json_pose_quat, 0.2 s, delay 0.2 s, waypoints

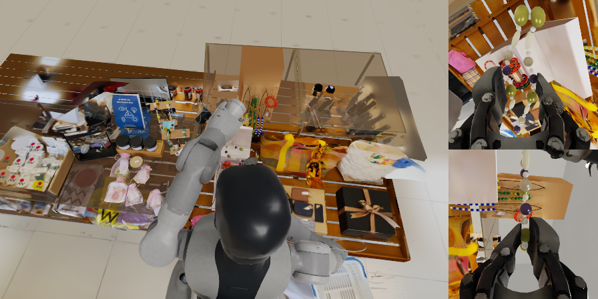R 433 -33 428, 93 34 12, -15 7 99, 6. L 543 118 438, 23 21 -95, 88 -46 11, 39. Camera -186 43 1491, 53 4 -85, 11 -99 2
{"right": {"position": [0.433, -0.033, 0.428], "rotation": [0.463, 0.348, 0.566, 0.588], "gripper": 0.006}, "left": {"position": [0.543, 0.118, 0.438], "rotation": [0.031, -0.841, -0.517, -0.157], "gripper": 0.039}}

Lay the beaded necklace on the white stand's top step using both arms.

{"right": {"position": [0.437, -0.036, 0.421], "rotation": [0.461, 0.349, 0.566, 0.588], "gripper": 0.000}, "left": {"position": [0.546, 0.116, 0.432], "rotation": [0.032, -0.841, -0.517, -0.158], "gripper": 0.024}}
